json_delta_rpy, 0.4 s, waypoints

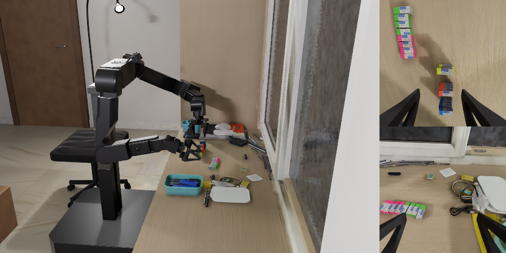R 446 -236 105, 94 -1 -34, 0 -100 3, 99. L 434 -28 125, 8 -19 -98, -98 17 -11, 57. Camera 545 -1772 813, -9 94 -34, 100 9 0

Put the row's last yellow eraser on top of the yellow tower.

{"left": {"position": {"x": -1.7, "y": -0.8, "z": 0.5}, "rotation": {"roll": -0.2, "pitch": 0.2, "yaw": -0.2}, "grip": 0.58}}
